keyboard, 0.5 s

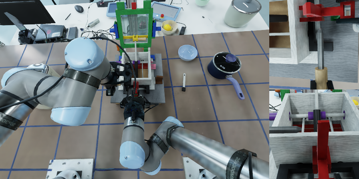R -28 575 236, 1 49 87, 100 1 -2, 25. L -122 509 263, 1 97 26, -2 26 -97, 13. Camera 795, -5 91 41, 100 6 0

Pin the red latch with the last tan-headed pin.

R> f5 x25 L> x13
